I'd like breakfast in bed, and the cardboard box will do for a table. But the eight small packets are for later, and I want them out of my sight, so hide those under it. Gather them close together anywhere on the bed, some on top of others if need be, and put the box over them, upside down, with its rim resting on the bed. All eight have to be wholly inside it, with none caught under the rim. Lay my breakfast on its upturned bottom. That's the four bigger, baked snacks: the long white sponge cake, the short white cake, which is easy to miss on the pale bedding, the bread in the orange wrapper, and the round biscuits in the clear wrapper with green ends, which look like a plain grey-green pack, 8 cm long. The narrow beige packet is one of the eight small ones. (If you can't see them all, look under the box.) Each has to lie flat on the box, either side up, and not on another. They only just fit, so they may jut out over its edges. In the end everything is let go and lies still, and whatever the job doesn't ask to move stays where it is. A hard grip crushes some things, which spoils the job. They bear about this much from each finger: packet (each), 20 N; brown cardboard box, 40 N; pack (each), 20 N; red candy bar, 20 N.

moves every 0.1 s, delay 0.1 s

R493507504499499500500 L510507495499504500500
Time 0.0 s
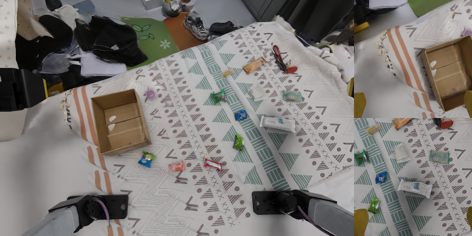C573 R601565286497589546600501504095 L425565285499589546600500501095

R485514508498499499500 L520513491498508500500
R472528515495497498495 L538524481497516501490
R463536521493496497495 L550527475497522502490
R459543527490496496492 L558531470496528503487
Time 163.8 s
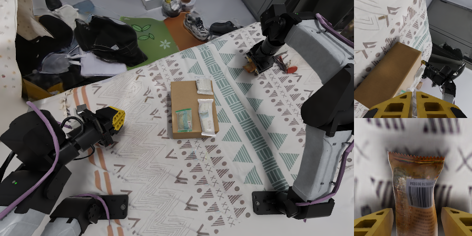C573 R589636351517596521547511412043 L463601286555545571497416555004

R500499500500500500495
R500499499500500500495
R500499499500500500495
R500500499500500500495
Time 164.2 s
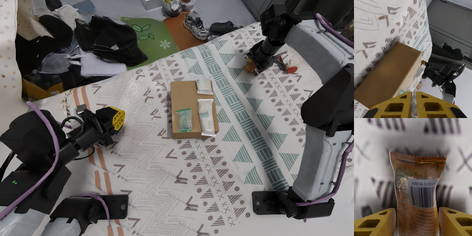C573 R589636351517596522547511412040 L463601286555545571497416555004

R500486499500500500495
R500473499500500500508
R500454501504500501500
R500441502508500501500
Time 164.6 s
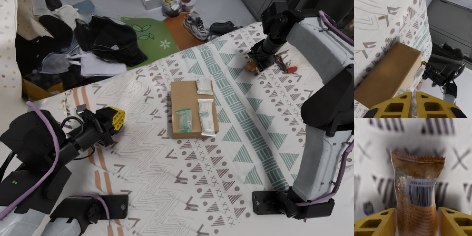C573 R589631351517596522547512412039 L463601286555545571497416555004

R498431499512498501500
R497416499516496501500
R481408493516490502500
R465413485512484501500
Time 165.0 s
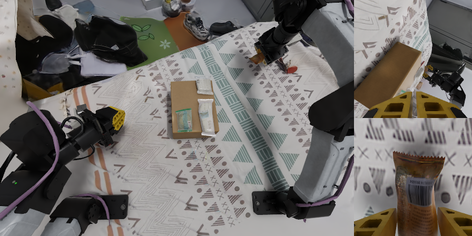C573 R589613351516594531547520414038 L463601286555545571497416555004

R443442472503475500508
R425467463495469499500
R418484456491465498500
R500500500500500500508
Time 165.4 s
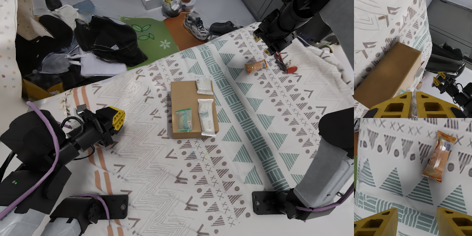C573 R569601342509594534568519429037 L463601286555545571497416555004

R500500500500500500500
R514497507502504500500
R502497503501500500508
R491498501
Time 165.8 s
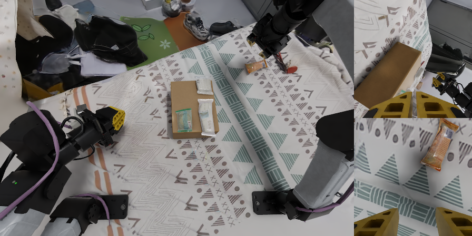C573 R571601342511594533567517428035 L463601286555545571497416555004

R492497502
R494497503502499501508
R495497503
R495497503
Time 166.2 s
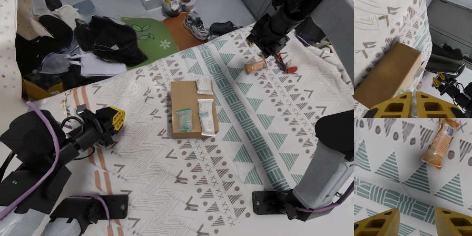C573 R570601341511594532568517428032 L463601286555545571497416555004

R495497503502499501508
R497498503
R498499502
R499500502501500501508
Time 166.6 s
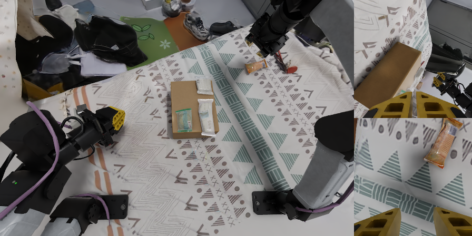C573 R569600342510594534568518429031 L463601286555545571497416555004

hold
hold
R500501499499500500508
hold
